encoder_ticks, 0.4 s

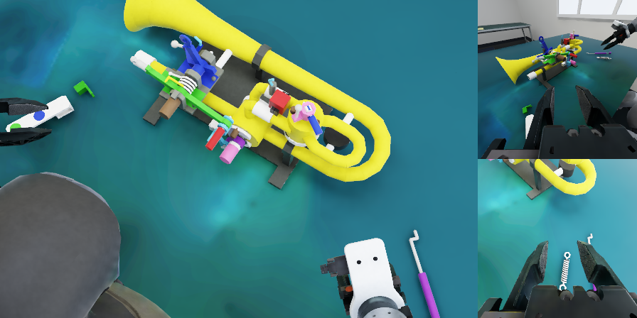R joints 10 -40 -32 -36 1 53 63, 228 -262 102, 64 28 -71, 54 -82 17, 43. L joints 64 92 33 -9 -79 -29 -51, 223 213 180, 57 -76 -31, -80 -60 2, 32. Camera 6 -175 949, 33 14 -93, 40 -92 0
2162,1590,1684,1641,2060,2651,2764,43,2778,3098,2423,1950,1150,1724,1471,32

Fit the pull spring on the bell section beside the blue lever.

2238,1582,1636,1718,2061,2633,2800,44,2778,3098,2423,1950,1150,1724,1471,32
